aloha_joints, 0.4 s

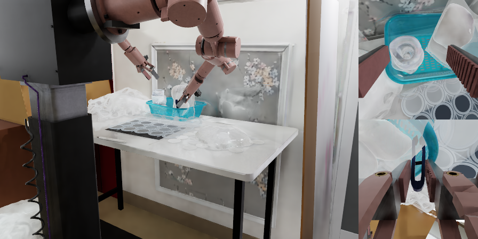R joints -32 92 104 -21 42 64 55, 585 -14 101, 18 68 -71, -84 -28 -47, 17. L joints -131 -90 121 -92 -11 82 -38, 631 184 207, 60 -28 -75, -30 -95 12, 68. Camera -573 -794 358, 80 55 -24, 56 -83 -1
[-2.293, -1.566, 2.104, -1.608, -0.190, 1.440, -0.656, 0.83, -0.563, 1.610, 1.811, -0.364, 0.730, 1.115, 0.957, 0.21]

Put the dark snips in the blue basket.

[-2.293, -1.566, 2.104, -1.608, -0.190, 1.440, -0.656, 0.83, -0.553, 1.600, 1.775, -0.350, 0.768, 1.108, 0.960, 0.49]
